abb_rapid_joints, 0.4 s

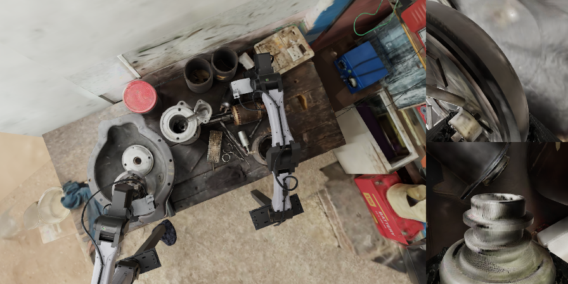R joints -11 138 128 -67 -11 -98, 518 -379 88, 25 15 -96, 97 -7 24, 59. L joints -30 86 86 -80 -6 67, 258 181 211, 19 0 -98, -97 13 -19, 44. Camera 292 -147 1404, 5 -1 -100, -35 -94 0
T_ROB_R: MoveAbsJ [-11.4,137.8,128.0,-67.1,-11.0,-97.7], vmax, fine, tool0;
T_ROB_R: g_MoveTo 58.7;
T_ROB_L: MoveAbsJ [-30.1,85.9,85.9,-80.1,-5.6,67.3], vmax, fine, tool0;
T_ROB_L: g_MoveTo 44.4;

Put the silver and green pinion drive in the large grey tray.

T_ROB_R: MoveAbsJ [-11.7,133.9,129.1,-67.5,-12.5,-97.0], vmax, fine, tool0;
T_ROB_R: g_MoveTo 17.6;
T_ROB_L: MoveAbsJ [-28.6,89.7,82.6,-77.2,-0.1,67.7], vmax, fine, tool0;
T_ROB_L: g_MoveTo 0.0;
